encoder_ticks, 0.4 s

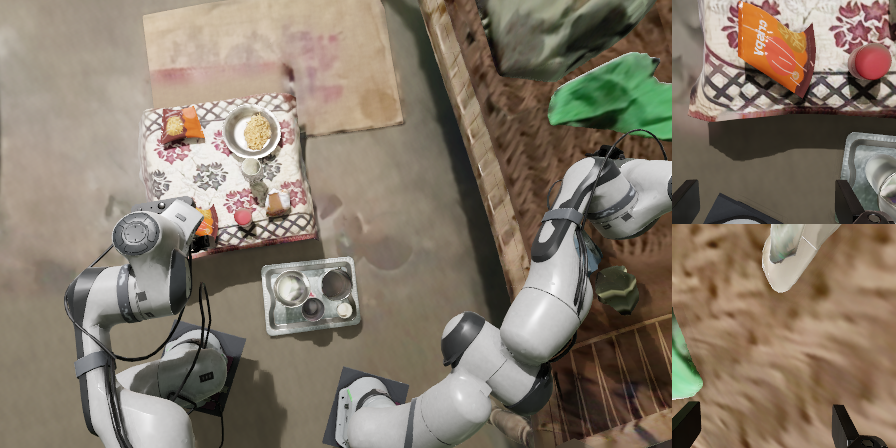R joints -7 39 -24 -57 21 116 72, 783 -562 485, 38 -9 -92, -90 18 -39, 88. L joints 31 -50 -15 -157 -12 107 -5, 287 345 401, -1 0 -100, 48 -88 0, 88. Camera 289 115 1386, 17 -10 -98, 28 -95 15
1969,2496,1773,1399,2292,3366,2866,88,2397,1481,1878,262,1914,3269,1993,88

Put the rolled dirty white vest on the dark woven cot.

2000,2337,1742,1298,2253,3299,2858,88,2397,1481,1878,262,1914,3269,1993,88
